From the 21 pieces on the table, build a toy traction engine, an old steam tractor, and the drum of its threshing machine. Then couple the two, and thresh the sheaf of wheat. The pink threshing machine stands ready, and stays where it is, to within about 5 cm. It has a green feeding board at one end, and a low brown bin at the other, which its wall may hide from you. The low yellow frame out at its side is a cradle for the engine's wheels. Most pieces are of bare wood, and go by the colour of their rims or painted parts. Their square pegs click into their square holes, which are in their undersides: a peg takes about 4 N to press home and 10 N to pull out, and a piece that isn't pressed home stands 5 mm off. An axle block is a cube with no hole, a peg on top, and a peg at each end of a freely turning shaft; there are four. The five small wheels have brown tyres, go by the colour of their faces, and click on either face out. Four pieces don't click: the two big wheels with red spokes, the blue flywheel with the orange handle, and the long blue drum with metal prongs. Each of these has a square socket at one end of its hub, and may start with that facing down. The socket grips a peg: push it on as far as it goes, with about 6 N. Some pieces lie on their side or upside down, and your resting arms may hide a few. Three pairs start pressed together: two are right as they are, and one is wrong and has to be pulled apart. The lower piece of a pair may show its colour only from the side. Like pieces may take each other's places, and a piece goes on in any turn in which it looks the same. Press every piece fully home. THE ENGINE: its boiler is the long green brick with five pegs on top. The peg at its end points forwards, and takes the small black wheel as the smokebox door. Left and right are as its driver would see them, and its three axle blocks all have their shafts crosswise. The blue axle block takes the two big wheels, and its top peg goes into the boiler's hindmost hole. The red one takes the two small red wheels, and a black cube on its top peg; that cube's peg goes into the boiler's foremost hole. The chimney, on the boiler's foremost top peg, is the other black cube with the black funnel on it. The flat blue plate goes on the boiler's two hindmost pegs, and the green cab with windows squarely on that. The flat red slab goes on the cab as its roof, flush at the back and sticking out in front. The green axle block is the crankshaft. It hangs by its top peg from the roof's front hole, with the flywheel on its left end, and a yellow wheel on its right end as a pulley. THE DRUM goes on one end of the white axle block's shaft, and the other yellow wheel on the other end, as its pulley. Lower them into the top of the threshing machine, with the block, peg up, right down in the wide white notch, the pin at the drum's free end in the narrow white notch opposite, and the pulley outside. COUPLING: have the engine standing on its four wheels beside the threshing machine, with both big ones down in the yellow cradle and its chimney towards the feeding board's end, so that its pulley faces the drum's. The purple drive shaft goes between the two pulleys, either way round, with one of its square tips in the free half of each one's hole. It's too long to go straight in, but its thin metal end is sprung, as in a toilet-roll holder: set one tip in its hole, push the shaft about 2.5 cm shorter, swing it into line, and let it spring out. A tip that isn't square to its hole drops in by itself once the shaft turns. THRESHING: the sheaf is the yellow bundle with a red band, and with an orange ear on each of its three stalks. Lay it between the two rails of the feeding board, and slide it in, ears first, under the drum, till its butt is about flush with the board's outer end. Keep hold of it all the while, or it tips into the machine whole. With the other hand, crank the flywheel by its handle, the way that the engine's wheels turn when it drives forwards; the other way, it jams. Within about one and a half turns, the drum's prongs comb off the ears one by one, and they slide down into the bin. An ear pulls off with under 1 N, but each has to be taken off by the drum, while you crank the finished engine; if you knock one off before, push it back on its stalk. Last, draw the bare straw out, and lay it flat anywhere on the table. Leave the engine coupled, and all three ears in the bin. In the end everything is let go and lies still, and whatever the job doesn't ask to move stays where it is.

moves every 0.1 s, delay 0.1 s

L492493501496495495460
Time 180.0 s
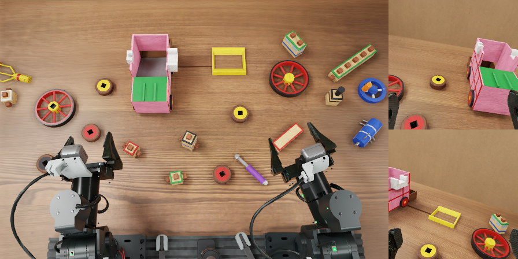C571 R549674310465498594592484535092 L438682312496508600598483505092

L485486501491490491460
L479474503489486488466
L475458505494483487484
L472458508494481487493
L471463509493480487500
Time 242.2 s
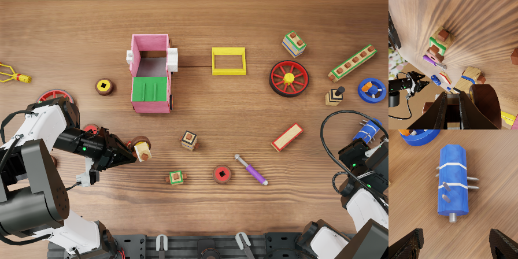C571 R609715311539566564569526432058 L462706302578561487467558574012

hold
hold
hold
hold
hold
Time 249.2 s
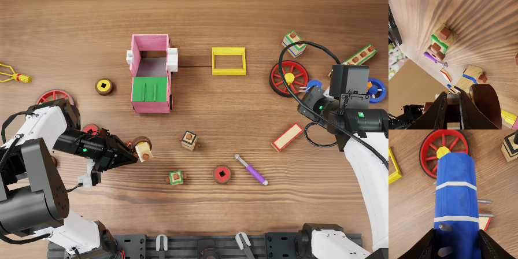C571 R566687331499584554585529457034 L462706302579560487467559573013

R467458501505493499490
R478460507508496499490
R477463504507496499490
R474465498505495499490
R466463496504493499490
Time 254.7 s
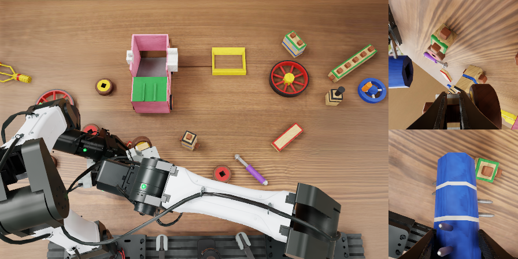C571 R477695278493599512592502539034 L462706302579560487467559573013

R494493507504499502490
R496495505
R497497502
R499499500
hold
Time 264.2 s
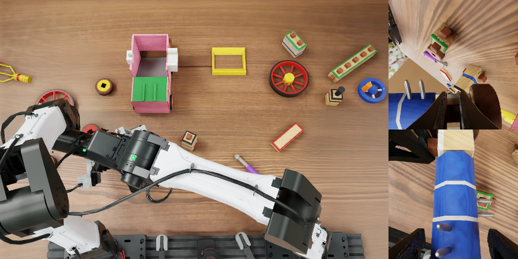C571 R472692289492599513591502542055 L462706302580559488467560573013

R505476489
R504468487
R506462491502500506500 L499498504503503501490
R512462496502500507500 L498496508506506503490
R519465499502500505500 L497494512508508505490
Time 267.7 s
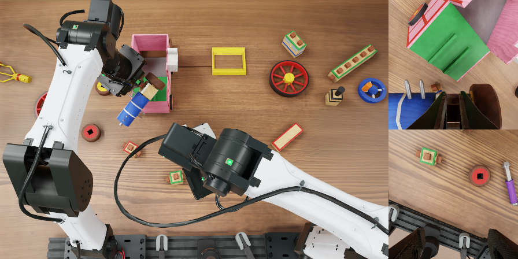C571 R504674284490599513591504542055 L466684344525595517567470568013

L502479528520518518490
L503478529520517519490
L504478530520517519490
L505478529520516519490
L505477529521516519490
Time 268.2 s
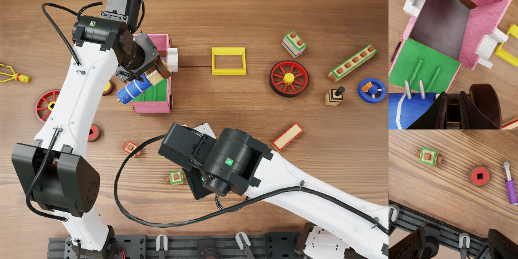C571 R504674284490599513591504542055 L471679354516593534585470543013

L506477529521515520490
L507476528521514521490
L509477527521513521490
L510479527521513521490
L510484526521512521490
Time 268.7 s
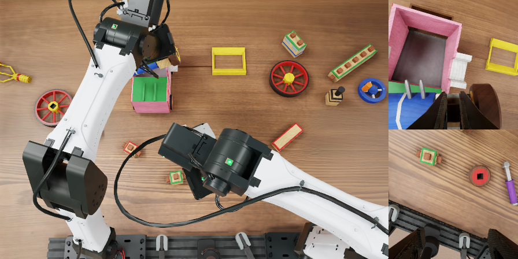C571 R504674284490599513591504542055 L478675363510584553596478517013

L510492523520511522490
L503508513513507520490
L496517504508503517490
L491516502505500513490
L491510502505499510490
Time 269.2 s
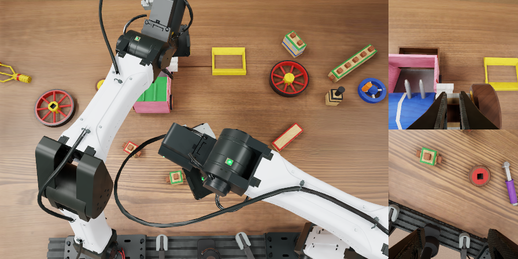C571 R504674284490599513591504542055 L484677371507574567600491499013

L492503502506499508490
L494501501506499507490
L494500500505498507490
L494497501505498506490
L494497502506498506490
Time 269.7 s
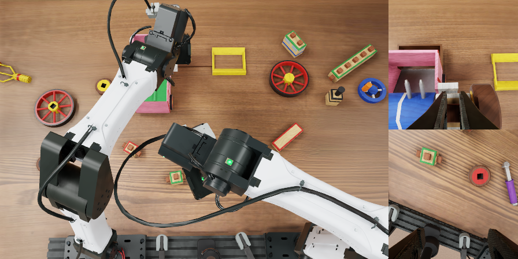C571 R504674284490599513591504542055 L484683371505573568600496498013

L493496502506498506490
L493494500504498506490
L493491500504498505490
L493489501505497504490
L493490501504497504490
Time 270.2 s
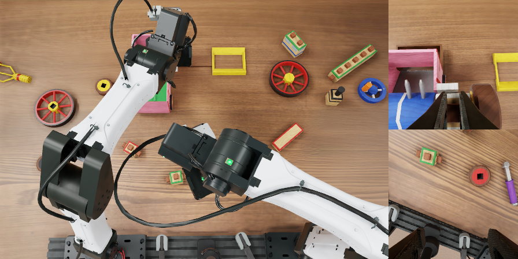C571 R504674284490599513591504542055 L485684371504572569600497497013

L493489501504497504490
L494489501504498504490
L495490501504499503490
L497490500503499501490
L498492499
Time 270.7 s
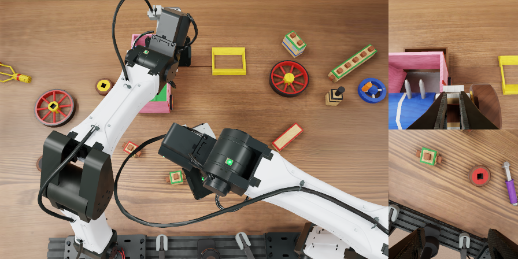C571 R504674284490599513591504542055 L483684371500571571600501499013

L500494499
L501498500
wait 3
L502504501
L503506501
L503508501
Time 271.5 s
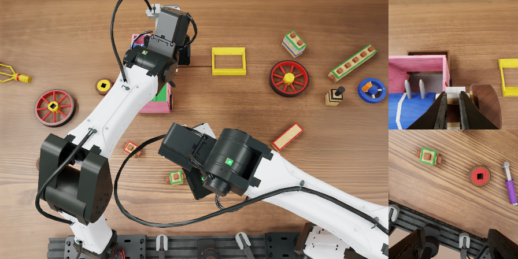C571 R504674284490599513591504542055 L483682371500569572600501499013

L502511501
L500512500
L500510500
L500509500
L500507501
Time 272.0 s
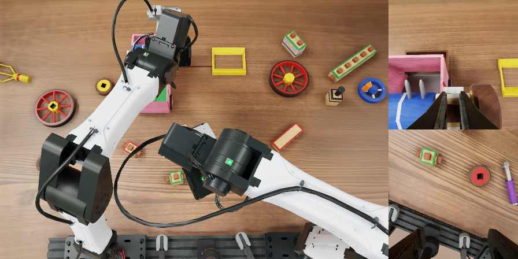C571 R504674284490599513591504542055 L483683371500569572600501499013

L500507501
L500507501
L500507500
L500507500
L500506500
L500505501
L501504501
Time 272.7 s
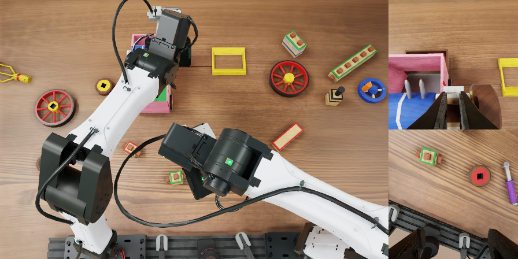C571 R504674284490599513591504542055 L483683371500569572600501499013

L500505501
L500504501
L500502501
hold
hold
hold
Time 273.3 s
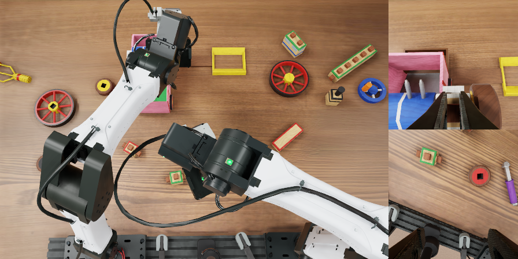C571 R504674284490599513591504542055 L483684371500570572600501499013

hold
L500501500
L499503501
L498504501
L498506499
L499508498
L499507499
L499507499
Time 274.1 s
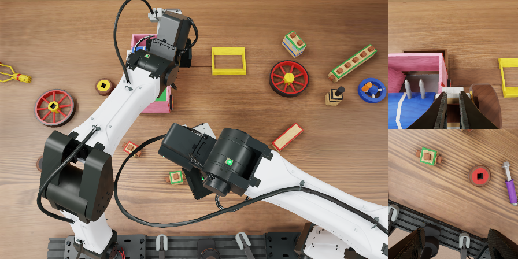C571 R504674284490599513591504542055 L483685372500569572600501499013

L499507499
L499508498
L499509498
L499510498
L499511499
L499512499
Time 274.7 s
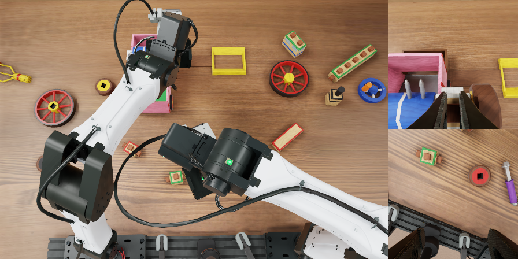C571 R504674284490599513591504542055 L484685372501569573600501499013

L499514499
L499515499
L499516499
L500516499
L499516499
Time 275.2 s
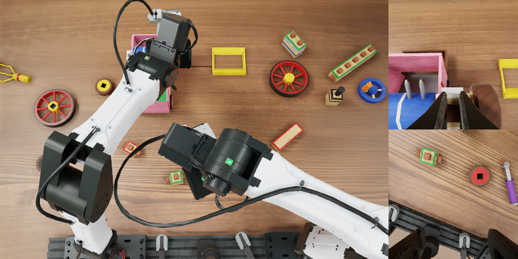C571 R504674284490599513591504542055 L483685372501568573600500499013

L499516499497500501490
L499515499497500501490
L499515499497500501490
L499515499497500501490
L499515499497500501490
L499515499497500501490
L499515499497500501490
L499515499497500501490
L499515499497500501490
L499515499497500501490
L499515499497500501490
L499517497495501502490
L499518494492501502490
L500518493493500502490
L502511494495498501490
L501505493496498501490
L499505495497498501490
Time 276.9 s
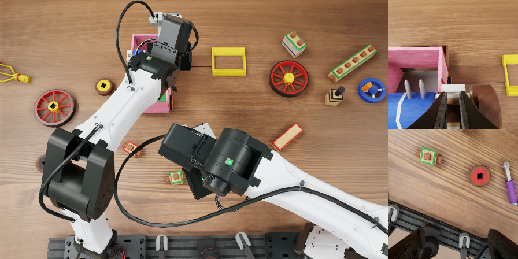C571 R504674284490599513591503542055 L483688371500570571600501499013

L498504498497501501490
L497505500497504501490
L497505499496505501490
L499505498496504502490
L500505497497502501490
L501505495497500501490
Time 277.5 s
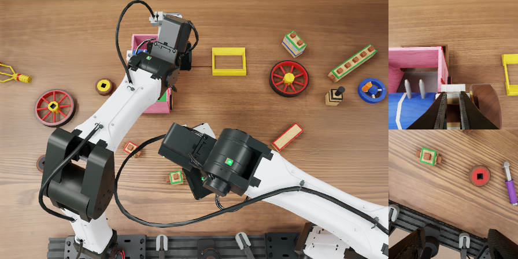C571 R504674284490599513591503542055 L483688371500570571600502498013

L501499498499500500490
L501493500502499499490
L501493500
L500494500
L500494500
L500494500
L500494500
L500494500
L500494500
L499494500
L499495500
L499495500
L500495500
L500495500
L500495500
L499498500500500500490
L499501501
L500501501500500500514
L501501500500500500506
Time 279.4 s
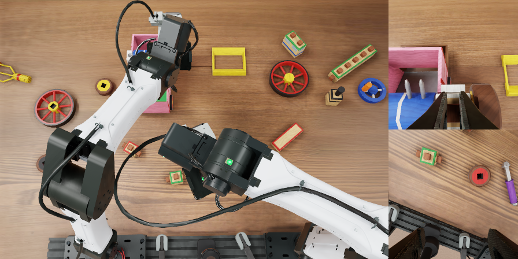C571 R504674284490599513591503542055 L483688372500570571600501499013

hold
hold
hold
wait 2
L500493496
L500485493
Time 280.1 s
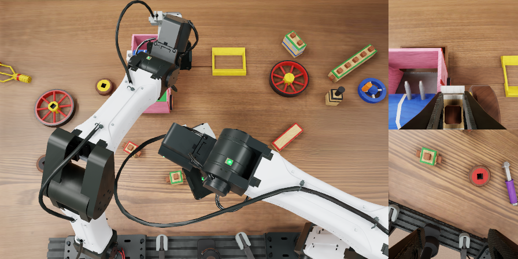C571 R504674284490599513591503542055 L483688372500570572600501499019

L494471490499501501500
L491455491500502501500
L494457497502502499500
R501503515 L486464502501505500533
R502507529 L473477503496508503533
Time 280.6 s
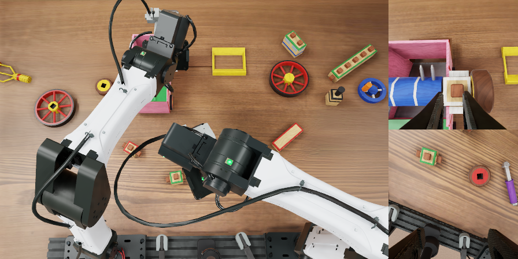C571 R505675284491599513591503541055 L481681367499574568600503498027

R502509539500500501500 L463485503492511505517
R498506529500497502500 L475485504495511503500
R499504528500496503500 L478491504495514502500
R500504531500496504500 L475499501493516501500
R502506537500496504500 L466503502491516501500
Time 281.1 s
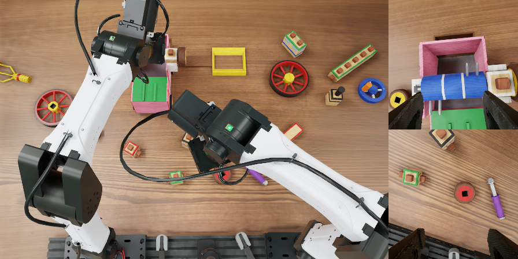C571 R508678298493599513593502538055 L467678366499580560599508491052

R500505525499496503500 L476502503494514500500
R502505524499495503500 L480506503495515499500
R504505529500496504500 L478514501493517498500
R508507536500496505500 L468518500491517498500
R504506526499496504500 L477515501493515498500
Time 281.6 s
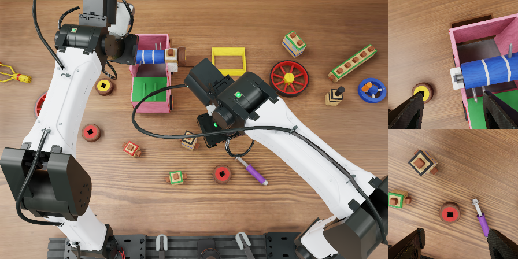C571 R512681312492599514593502537055 L452679365504585552598507479052

R505506524500495504500 L480514501495516496500
R507506527501495505500 L479514499496516494500
R512507533501496504500 L470517498496516493500
R508506524500496503500 L478515499497514494500
R508506523500495504500 L480515497499515493500
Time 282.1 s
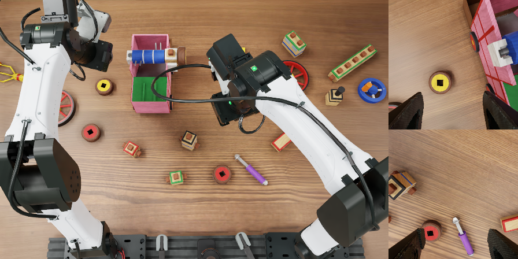C571 R519685325492599515593502536055 L438685362513589544595502468052

R511506526501496505500 L479515496500516492500
R517508532502497505500 L471520492499516491500
R511507523501496504500 L480521493498514492500
R511507521501495504500 L483521492501514490500
R513506524502495504500 L481519490503514489500
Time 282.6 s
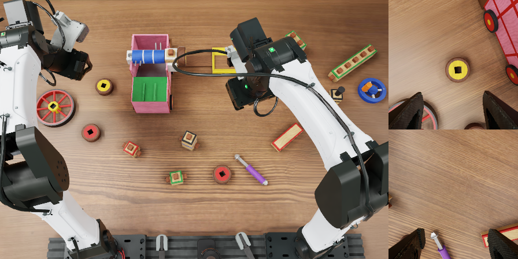C571 R528689335491598516593503536055 L425690360523589541590497457052

R520508529502496504500 L474523486504514488500
R514507521501496503500 L482524488502512489500
R514507520502496504500 L485525487504512489500
R516507522503496504500 L484524485506512488500
R523509525503496504500 L477526482508512487500
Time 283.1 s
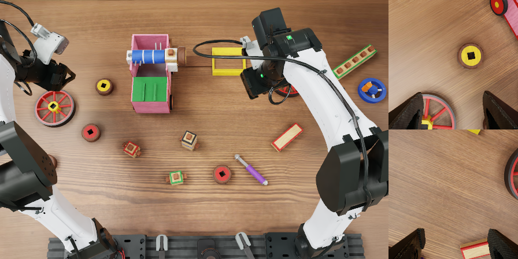C571 R538692344490598518593503537055 L414695355533584542586492449052

R516508519501496503500 L483522487507510488500
R516509518502496503500 L486522486510510489500
R518508520503496504500 L486520484512509488500
R526511522503496504500 L479523480514508488500
R519509516502496504500 L485519485512507489500
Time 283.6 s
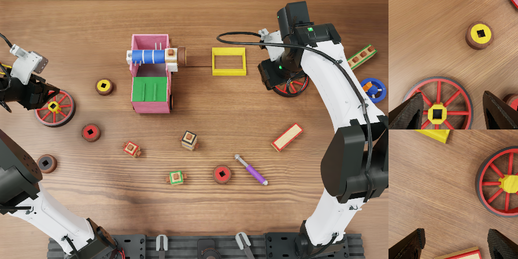C571 R550697352490597520593502536055 L402701348543577548581490443052

R518510515502496503500 L488518484514506490500
R519510517503496503500 L488517483516506491500
R523512518504496503500 L485518480517504490500
R519511514503496503500 L488516484515504491500
R511512511502496503500 L494514487514503492500
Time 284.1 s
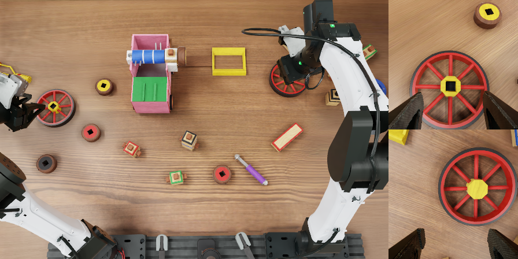C571 R563702358491597522593500536055 L392707340549566557580493440052

R504514510502496504500 L497511489514503493500
R502515509501496504500 L498510489513502493500
R502515506500497504500 L498510490511501494500
R501513505500497504500 L500509492510501494500
R499511505501497504500 L501508493509501494500
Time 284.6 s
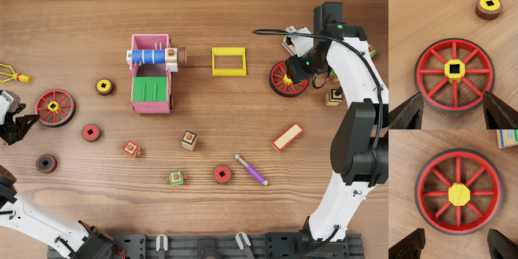C571 R568706361491597524593500537055 L388710336550559564579499439052

R498510504501498504500 L500508494508501493500
R498511503501498504500 L500508494507500493500
R498513502500498504500 L500508494507500494500
R498514500499498504500 L502507494507500494500
R496513498498498504500 L503506496506500494500
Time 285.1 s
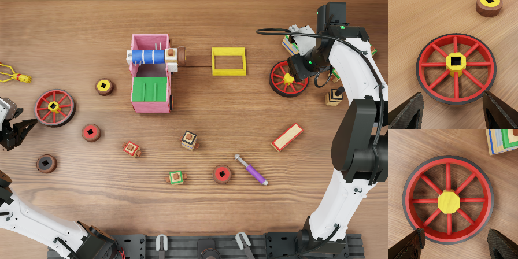C571 R570708364491596527593498537055 L386712334550555567579502439052

R494511497498498504500 L504506498505500494500
R493509497498498504500 L504505499504500494500
R493508497499498504500 L505505498504500493500
R493508497499498504500 L505505498504500493500
R494507497499498503500 L505505498503500493500
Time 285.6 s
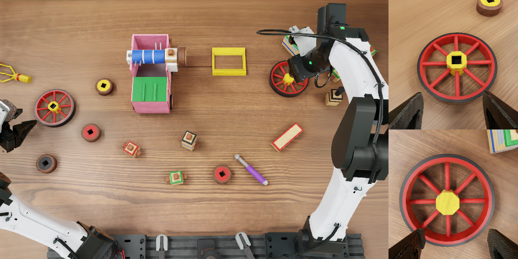C571 R570709364490596526593499537055 L386712333550553568579504439052

R496506496498498502500 L504504499503500495500
R498504498 L502501500502500497500
R499503499
hold
hold
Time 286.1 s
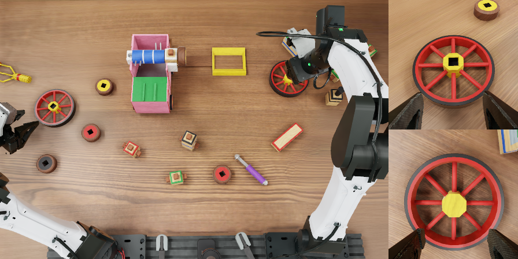C571 R569711364487596525592502539055 L387713333553549570579502439052

hold
hold
R498509502
R495518504
R496517503
R496517502
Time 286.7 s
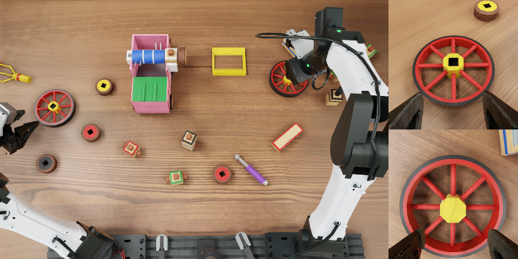C571 R569714364487596525592502539055 L387713333553548570579502439052

R496513505
R495511505
R495511503
R495509503
R494508504
